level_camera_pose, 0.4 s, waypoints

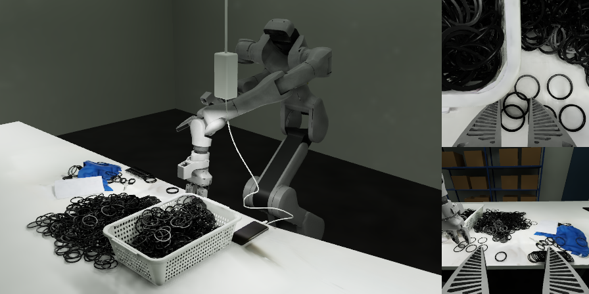R -150 662 2018, -62 38 -69, -74 2 67, 119. L -103 858 1624, -11 99 -12, -73 0 69, 56. Camera 879, 0 34 94, 100 0 0
R462666754438538431426502567119 L474715656489599488427500569056

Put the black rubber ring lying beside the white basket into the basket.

L474715657489599489428500569058
